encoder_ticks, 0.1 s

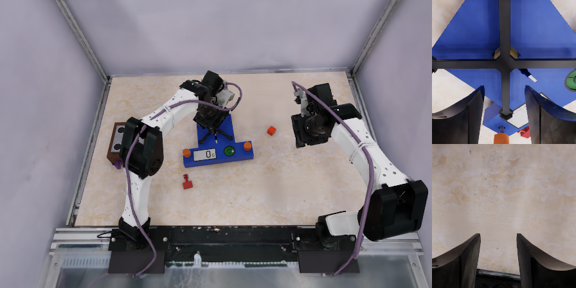R joints 12 77 69 -57 1 1, 281 -249 170, 39 7 -92, 19 -98 0, 40. L joints -31 122 106 -56 4 8, 392 72 95, 22 -21 -95, -63 -77 2, 47. Camera -169 10 967, 49 4 -87, 0 -100 -4
2187,2925,2829,1401,2063,2056,40,1700,3433,3252,1413,2091,2140,47

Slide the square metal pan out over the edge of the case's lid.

2187,2925,2829,1401,2063,2056,40,1786,3355,3246,1319,2130,2141,46
